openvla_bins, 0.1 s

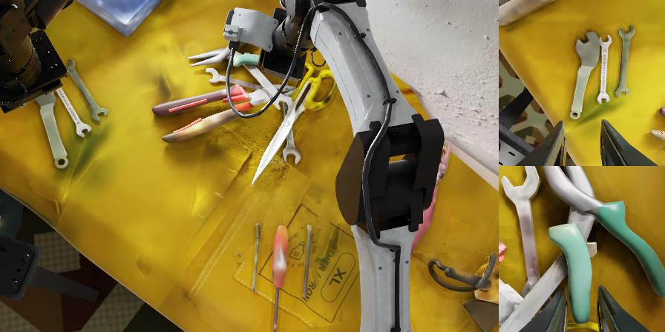R 35 -177 915, -29 14 95, 21 -96 21, 29. L -298 -100 735, -20 20 96, 84 -48 27, 31. Camera 845, 14 -27 -95

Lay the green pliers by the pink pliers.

128 128 128 128 128 128 72 128 128 128 128 128 128 84
